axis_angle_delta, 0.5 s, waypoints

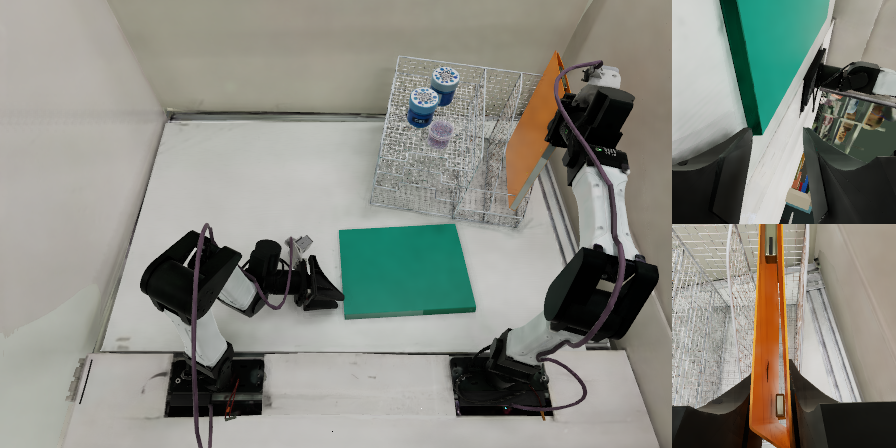R 467 -436 287, 92 -17 -36, -19 -98 -4, 14. L 166 48 39, 10 -93 -34, 6 -34 94, 41. Camera -170 42 953, 51 0 -86, -1 -100 -1

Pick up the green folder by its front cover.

right position: -0.4 -0.6 -2.2; rotation: 0.96 0.00 -0.28 1.6; gripper: 0.0
left position: 0.2 -0.3 0.0; rotation: 0.01 -0.83 0.55 0.7; gripper: 4.1
